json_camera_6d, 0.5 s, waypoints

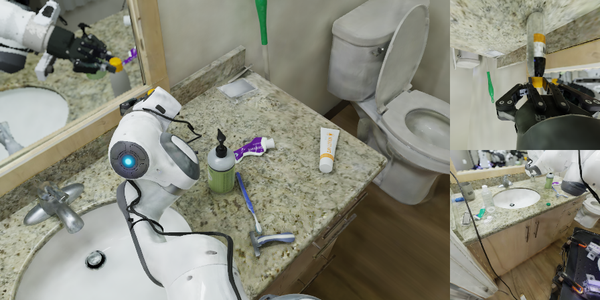R -175 -127 1002, -3 -43 90, -100 2 -3, 31. Camera 879, 1 -63 -78
{"arm": {"position": [-0.175, -0.127, 1.002], "rotation": [0.003, 0.901, 0.434, -0.999, 0.016, -0.028], "gripper": 0.031}}

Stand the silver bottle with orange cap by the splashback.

{"arm": {"position": [-0.176, -0.126, 1.004], "rotation": [0.004, 0.900, 0.435, -0.999, 0.018, -0.029], "gripper": 0.006}}
